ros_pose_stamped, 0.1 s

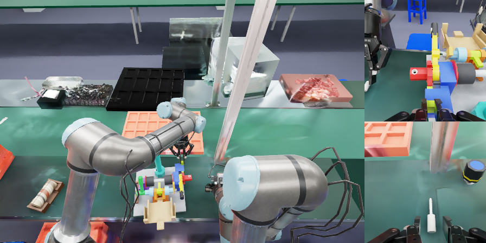R 394 -142 18, 64 2 -76, 3 -100 -1, 37. L 474 40 99, -67 -9 -73, -14 99 0, 14. Camera -59 10 974, 68 4 -73, 5 -100 0
right_pose: {position: {x: 0.3941, y: -0.1417, z: 0.0177}, orientation: {x: -0.939, y: -0.011, z: -0.343, w: 0.009}}
right_gripper: {position: 0.0369}
left_pose: {position: {x: 0.4740, y: 0.0402, z: 0.0990}, orientation: {x: 0.065, y: -0.929, z: 0.023, w: 0.365}}
left_gripper: {position: 0.0141}

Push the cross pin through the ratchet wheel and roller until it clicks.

right_pose: {position: {x: 0.3969, y: -0.1425, z: 0.0137}, orientation: {x: -0.939, y: -0.010, z: -0.343, w: 0.009}}
right_gripper: {position: 0.0366}
left_gripper: {position: 0.0000}
